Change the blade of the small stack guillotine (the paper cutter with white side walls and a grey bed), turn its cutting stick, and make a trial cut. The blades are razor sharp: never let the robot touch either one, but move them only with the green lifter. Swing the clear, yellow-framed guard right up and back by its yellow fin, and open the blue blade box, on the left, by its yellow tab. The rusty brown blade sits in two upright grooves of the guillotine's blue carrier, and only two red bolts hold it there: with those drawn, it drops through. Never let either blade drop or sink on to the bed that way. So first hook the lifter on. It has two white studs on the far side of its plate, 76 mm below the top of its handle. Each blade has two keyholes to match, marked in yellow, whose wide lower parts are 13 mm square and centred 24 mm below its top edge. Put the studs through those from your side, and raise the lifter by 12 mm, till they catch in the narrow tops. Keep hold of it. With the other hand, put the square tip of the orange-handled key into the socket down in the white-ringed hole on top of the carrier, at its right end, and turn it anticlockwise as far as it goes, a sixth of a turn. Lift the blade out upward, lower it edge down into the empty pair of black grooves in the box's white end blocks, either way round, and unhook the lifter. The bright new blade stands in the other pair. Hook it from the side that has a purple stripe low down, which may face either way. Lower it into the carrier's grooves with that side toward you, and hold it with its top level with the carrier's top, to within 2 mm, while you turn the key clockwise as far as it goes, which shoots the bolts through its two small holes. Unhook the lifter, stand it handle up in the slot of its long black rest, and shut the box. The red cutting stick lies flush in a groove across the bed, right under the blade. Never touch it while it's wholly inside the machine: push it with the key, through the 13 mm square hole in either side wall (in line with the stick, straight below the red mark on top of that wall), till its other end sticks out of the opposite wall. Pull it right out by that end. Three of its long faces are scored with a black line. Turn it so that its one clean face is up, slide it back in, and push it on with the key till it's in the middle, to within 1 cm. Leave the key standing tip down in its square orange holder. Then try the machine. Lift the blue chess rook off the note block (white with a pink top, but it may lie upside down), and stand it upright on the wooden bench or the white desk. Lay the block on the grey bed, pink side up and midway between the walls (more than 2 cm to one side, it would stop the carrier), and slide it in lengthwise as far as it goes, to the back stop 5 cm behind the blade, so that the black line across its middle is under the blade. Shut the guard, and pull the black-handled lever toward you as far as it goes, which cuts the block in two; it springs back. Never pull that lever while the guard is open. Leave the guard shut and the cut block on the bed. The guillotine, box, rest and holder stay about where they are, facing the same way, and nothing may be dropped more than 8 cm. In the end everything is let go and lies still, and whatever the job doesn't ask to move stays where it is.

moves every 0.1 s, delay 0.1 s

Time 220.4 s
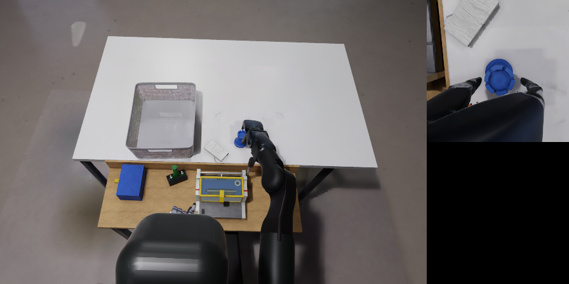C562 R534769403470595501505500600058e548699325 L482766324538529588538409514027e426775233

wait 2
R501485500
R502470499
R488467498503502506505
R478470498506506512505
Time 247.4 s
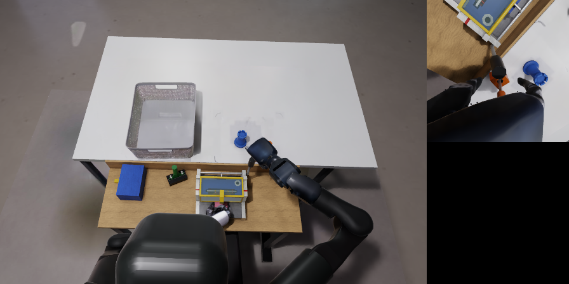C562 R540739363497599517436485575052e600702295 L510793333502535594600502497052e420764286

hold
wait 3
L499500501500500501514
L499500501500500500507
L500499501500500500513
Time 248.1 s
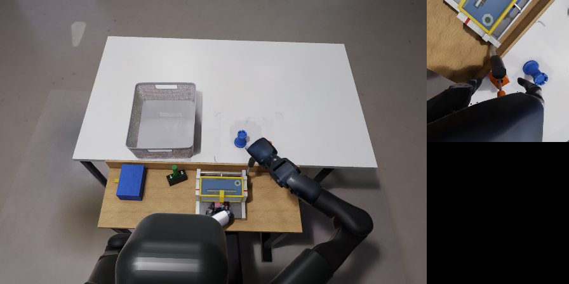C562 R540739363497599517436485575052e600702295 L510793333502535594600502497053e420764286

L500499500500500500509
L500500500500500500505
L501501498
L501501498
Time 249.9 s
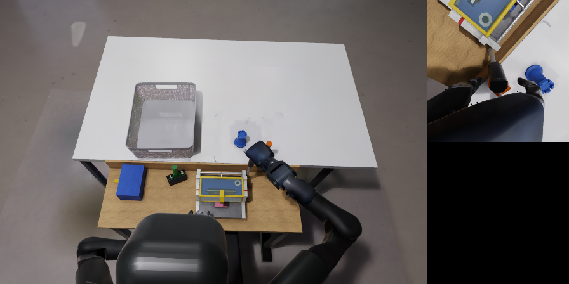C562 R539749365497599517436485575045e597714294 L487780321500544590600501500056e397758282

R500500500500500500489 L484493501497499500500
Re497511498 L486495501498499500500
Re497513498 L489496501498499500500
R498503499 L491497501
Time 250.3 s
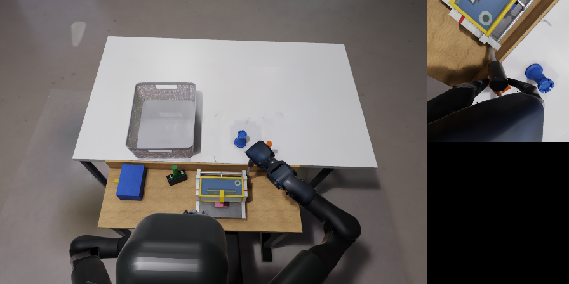C562 R540748365497598517436485575026e597716294 L482779321499549587600500501056e392755283

R498503498 L491496501498500500500
L492497500
L491496501499499500500
Re497511498 L494497500
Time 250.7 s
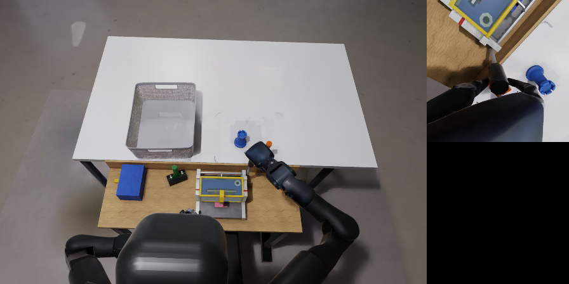C562 R539750364497599516436486575026e596717294 L479778321498552586600501502056e390753283

R501499501500500500477e497510498 L497498500e497494505
R499502499500500500477 Le498495505
R499502500500500500482
R499502500500500500482
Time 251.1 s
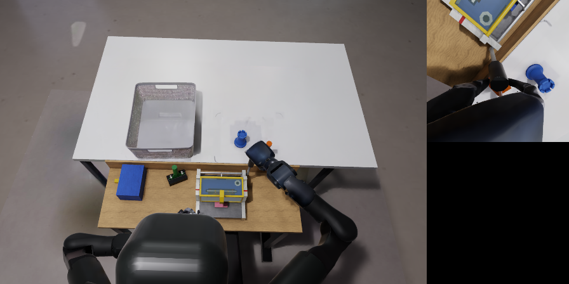C562 R540748365498599517436486575024e596719293 L478777322498552586600500502056e389752284

R499502500500500500482
R499501499
R499501499
R499502500
R499502500
hold
R499502499
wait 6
R499502500
R499502490505499500490
R499503481509499500490
R500507472511500501490
R501509468512500501490e509531465
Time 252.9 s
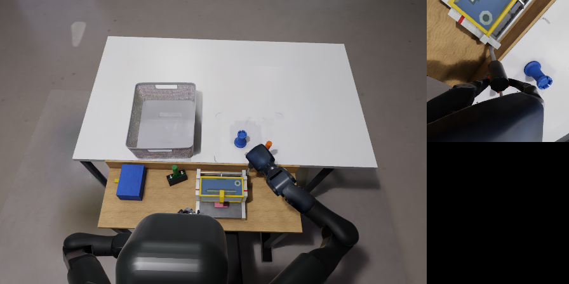C562 R540749362499596527436479574024e598722289 L478777322498552586600500502056e389752284

R501512467511499501490e506536462
R500516467509499501490
R500517470508500501490
R501518471507500500490
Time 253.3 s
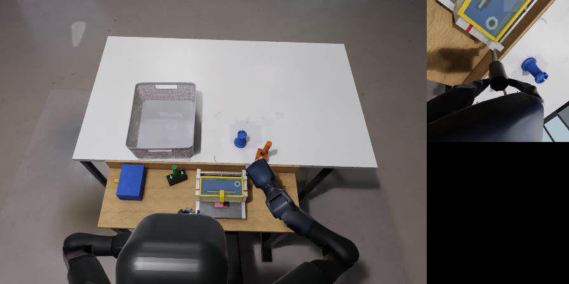C562 R540750353499589545436465568024e599733277 L478777322498552586600500502056e389752284

R500520473506499500490e494535459
R500520475505499500490e490537457
R499520480501500501490
R500519483501501501490
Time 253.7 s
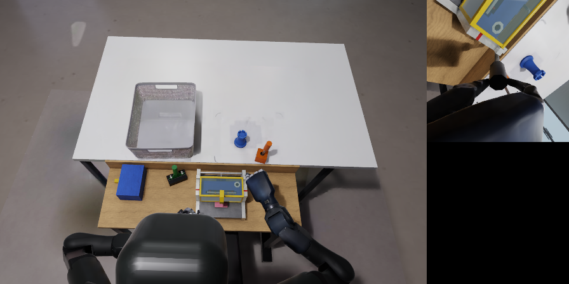C562 R540754346499582557435456562023e598743265 L478777322498552586600500502056e389752284

R500517485502500500490
R500518484501500500490e487523470
R500516487e485523474
R498517488498500500490
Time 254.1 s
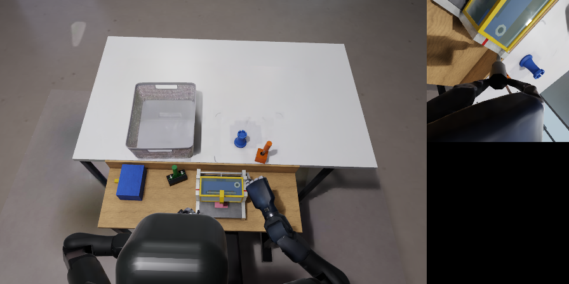C562 R540756343499578563436451559023e595749257 L478777322498552586600500502056e389752284

R498516489499500500490
R499516489500499500490
R498516489500499500490e489513478
R498515490e488514481
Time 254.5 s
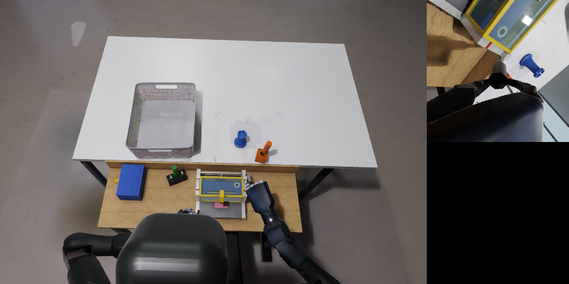C562 R540758341499574567436448557022e592753251 L478777322498552586600500502056e389752284

R498514491497500499490
R497511493496499499490
R498511493496499499490
R498511494496498499490
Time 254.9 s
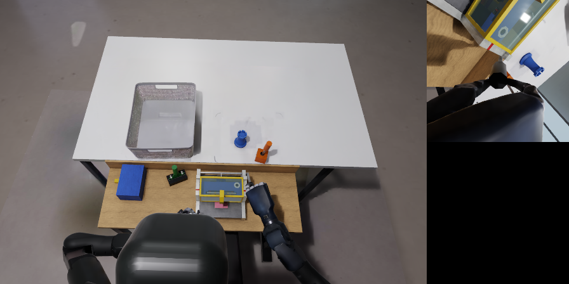C562 R540758340499573568437447556022e589756248 L478777322498552586600500502056e389752284

R498511494496498499490
R498511494496498499490
R498511493495498499490
R497511493495499498490
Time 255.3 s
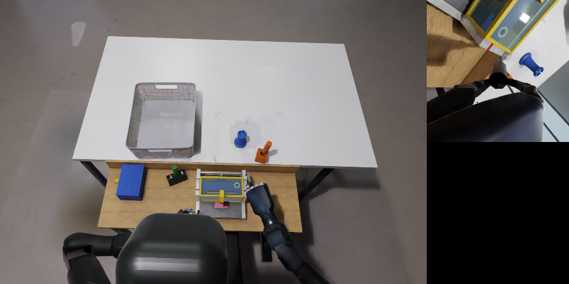C562 R540758340499573568437446556022e589756248 L478777322498552586600500502056e389752284

R497510494496499498490
R498512494496499498490
R498512494495498498490
R498511494496498498490
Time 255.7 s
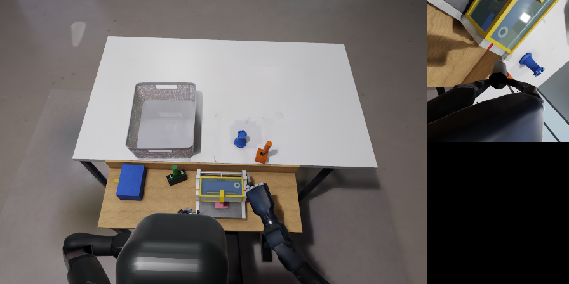C562 R540758340499573568437446556022e589756249 L478777322498552586600500502056e389752284

R497511493496498499490
R497503501491498499490
R497496508485498498490
R497489516484497497490
R497485521485497497490
R496484526484497497490
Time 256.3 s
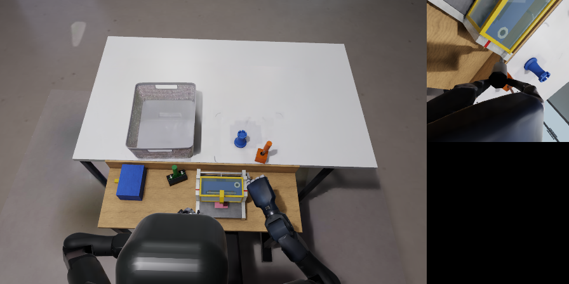C562 R540755345497585553438457566021e591751260 L478777322498552586600500502056e389752284

R496484530484497497490
R500500500500500500488
R500500500500500500500
R499510490495500502500
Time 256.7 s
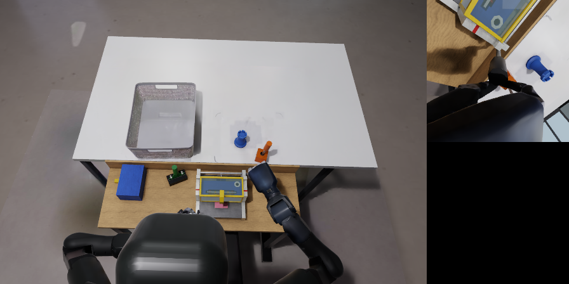C562 R542753350498589545439463570001e592747270 L478777322498552586600500502056e389752284

R500506497495500500500
R500502498
R500503497
R500502497
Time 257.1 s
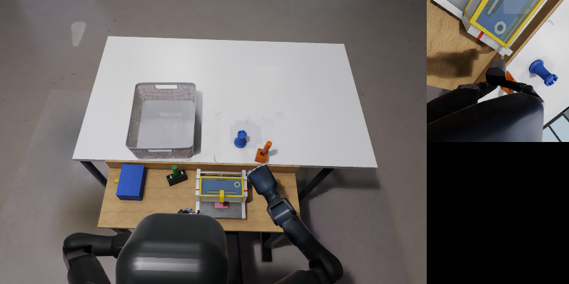C562 R542754349497590543440464571001e592747270 L478777322498552586600500502056e389752284

R499499506494499499540
R499495515489499499540
R498490523489499499532
R502485529491500499512
R502487529490500499506
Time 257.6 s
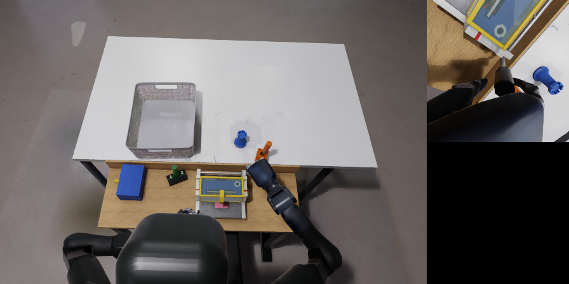C562 R540754354495596528439475575038e591743278 L478777322498552586600500502056e389752284

R505487531490502498500
R507486529491502498500
R508484528492502498500e499467530
R511474519496502499500e507464521
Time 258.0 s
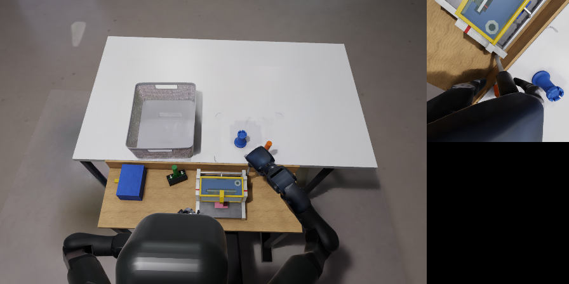C562 R539754362494599508437490577040e589734291 L478777322498552586600500502056e389752284

R517462515501503498500
R523454507504503498495
R523453500504503499495
R519467500504503499500e518471497
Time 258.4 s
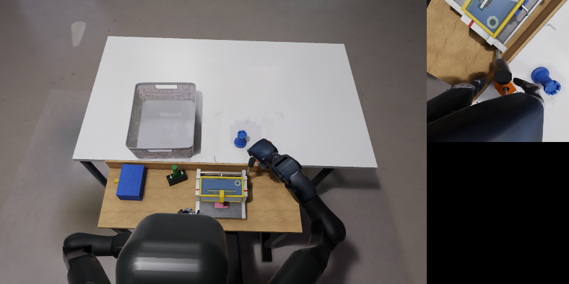C562 R542744363495600506437492577040e591725295 L478777322498552586600500502056e389752284

R513483503503503499500e513479497
R511489505503503498500
R509491505502502499500
R506493504
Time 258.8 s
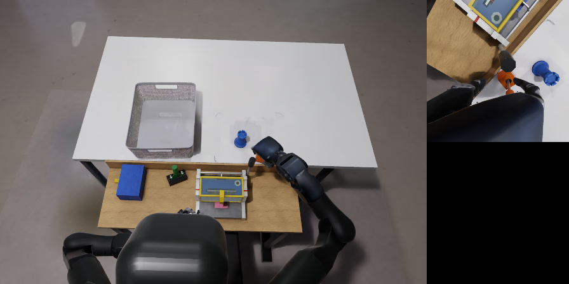C562 R545739363496600507437492578040e595720294 L478777322498552586600500502056e389752284

R506494504
R504495503
R502496502
R501498501
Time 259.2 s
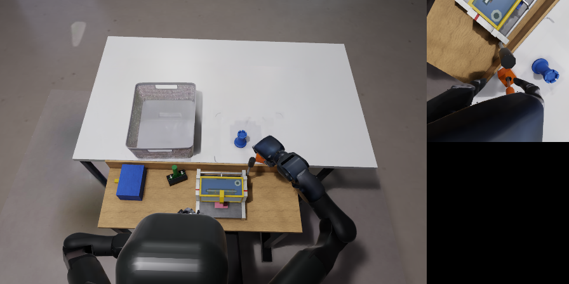C562 R546738363496600508438491578040e595719294 L478777322498552586600500502056e389752284

hold
hold
hold
hold
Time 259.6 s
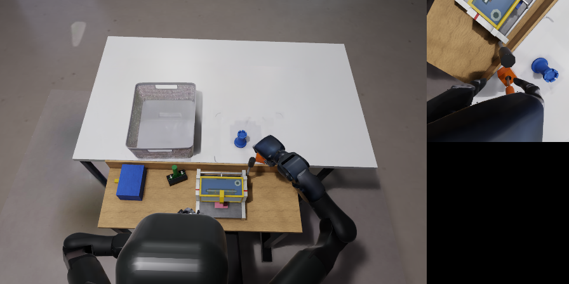C562 R546738363496600508438491578040e595719294 L478777322498552586600500502056e389752284

hold
hold
hold
hold
